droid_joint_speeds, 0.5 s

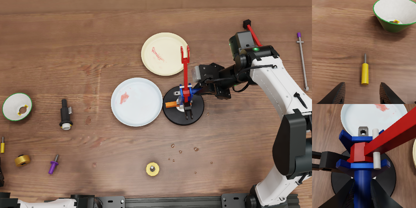R joints 7 108 80 -59 -44 -86, 341 -87 140, -5 69 -72, 100 9 1, 17. L joints 87 109 50 -13 58 71, 157 575 62, 86 12 -50, 13 -99 -2, 36. Camera 36 40 917, 32 1 -95, -2 -100 -1

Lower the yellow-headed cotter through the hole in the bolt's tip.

[0.00, 0.00, 0.00, 0.00, 0.00, 0.00, 1.00, -0.01, 0.00, 0.00, 0.00, 0.00, -0.01, 0.61]
